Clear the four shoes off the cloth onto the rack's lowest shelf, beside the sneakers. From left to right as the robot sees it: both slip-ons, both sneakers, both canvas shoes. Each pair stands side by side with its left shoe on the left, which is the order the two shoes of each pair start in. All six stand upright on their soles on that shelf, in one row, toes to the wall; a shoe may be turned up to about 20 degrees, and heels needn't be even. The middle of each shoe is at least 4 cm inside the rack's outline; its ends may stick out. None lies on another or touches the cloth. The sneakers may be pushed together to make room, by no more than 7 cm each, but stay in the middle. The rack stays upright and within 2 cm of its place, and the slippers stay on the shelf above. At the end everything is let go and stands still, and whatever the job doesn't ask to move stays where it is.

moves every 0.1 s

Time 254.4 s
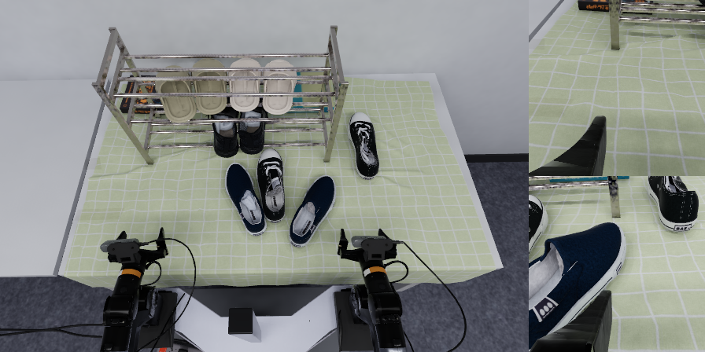C562 R566723327499545590600502500100 L411721325492540591600500508100

L508501501497505499492
L517501502494510498492
L534502503488519497488
L547499504484525496491
L563498504480530497488
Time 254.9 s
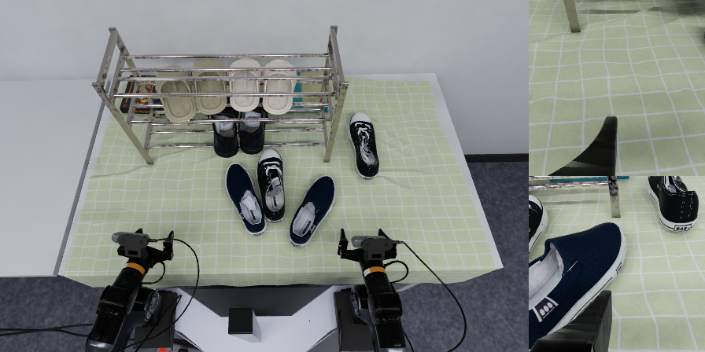C562 R566723327499545590600502500100 L422724325513554583599498486083

L573498504477531497491
L580497504478528498488
L584496505479524499491
L584496506483518501488
L584496507485515502491
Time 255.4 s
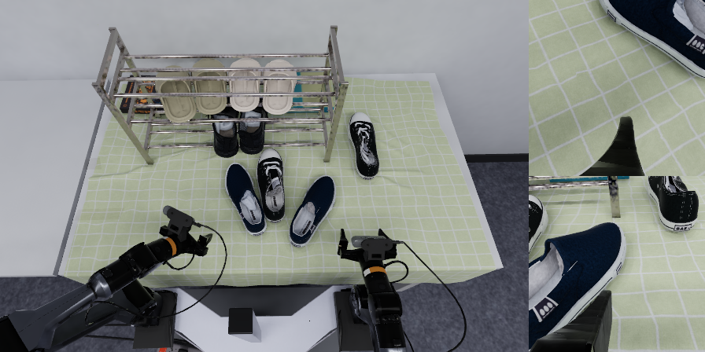C562 R566723327499545590600502500100 L454724326538577551587488452064

L585498506488510501488
L585498507491508502491
L584500507493504501488
L583500508495502501491
L582501508498500500487
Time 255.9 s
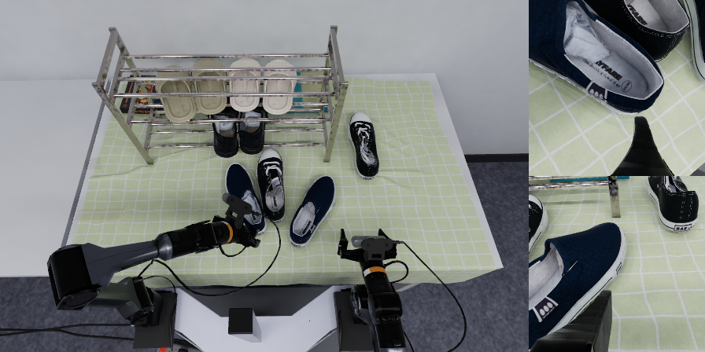C562 R566723327499545590600502500100 L486725329540584537582485445046

L581502508499498500491
L580502508501497498490
L579501509502496497494
L569501508503496496500
L559500507503496496500
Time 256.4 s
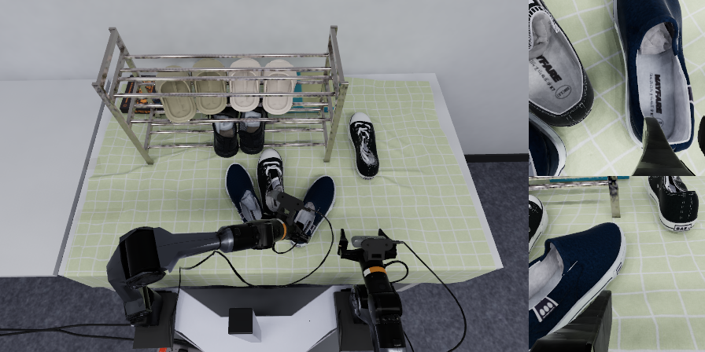C562 R566723327499545590600502500100 L522726332541582539584483448033

L542500505503497497500
L529500504502498498500
L515499502
L507499501
L503498501
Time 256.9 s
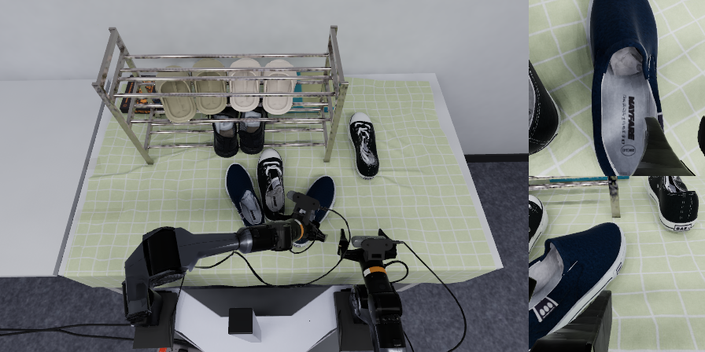C562 R566723327499545590600502500100 L531727333542581541584482449033

L503499500
L503499500
L502499500
L502499500
hold
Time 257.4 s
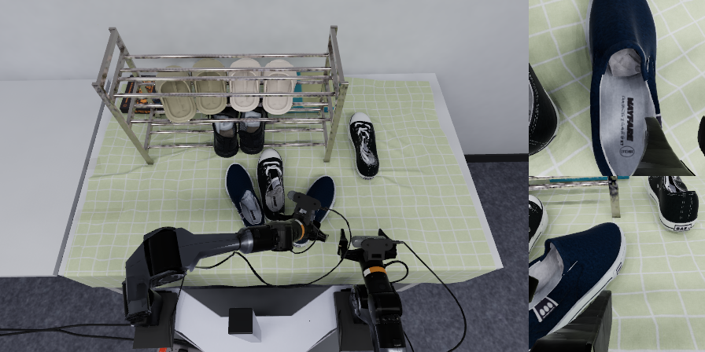C562 R566723327499545590600502500100 L531727333542581542584482449033

hold
hold
hold
L503510502
L506520503500500499500
L509530503
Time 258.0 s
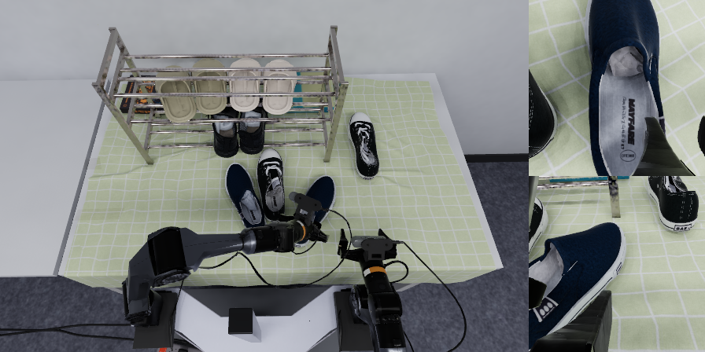C562 R566723327499545590600502500100 L532729334541581542585483450033

L510534503500501498500
L507534503
L504531502
L502522502
L501515502
